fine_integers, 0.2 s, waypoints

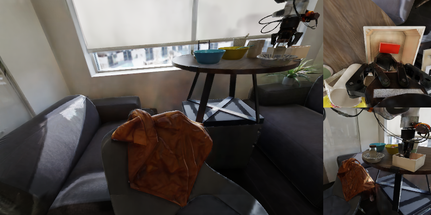R 544 -475 39, 0 0 -100, -97 23 0, 49. Camera 178 519 151, 78 -41 -47, -50 -86 -6
54405,-47462,3894,-19500,24566,29,4885

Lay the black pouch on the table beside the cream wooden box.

54179,-47675,6527,-19535,24591,128,906
